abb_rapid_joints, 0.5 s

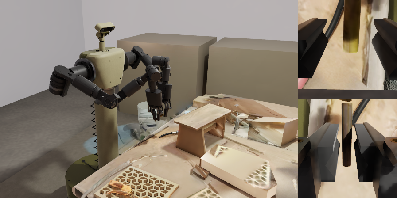R joints -28 101 59 -67 40 115 -46, 481 -18 156, -1 26 -97, 100 7 0, 14. L joints -149 -107 146 -77 -49 111 21, 483 52 156, -1 -14 -99, -99 10 0, 40. Torso joints 93. Base. Camera 1263 -1454 876, -47 81 -34, 86 50 0
T_ROB_R: MoveAbsJ [-27.6,101.4,58.8,-67.5,40.5,114.7,-45.8], vmax, fine, tool0;
T_ROB_R: g_MoveTo 13.5;
T_ROB_L: MoveAbsJ [-148.8,-107.5,146.2,-77.3,-48.7,111.2,21.3], vmax, fine, tool0;
T_ROB_L: g_MoveTo 40.4;
Set_torso [93.1];
Set_base [0.0,0.0,0.0];

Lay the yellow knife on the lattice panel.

T_ROB_R: MoveAbsJ [-31.7,88.5,62.7,-81.3,46.1,121.4,-45.3], vmax, fine, tool0;
T_ROB_R: g_MoveTo 0.0;
T_ROB_L: MoveAbsJ [-149.1,-101.3,143.2,-83.8,-51.3,113.2,26.6], vmax, fine, tool0;
T_ROB_L: g_MoveTo 41.3;
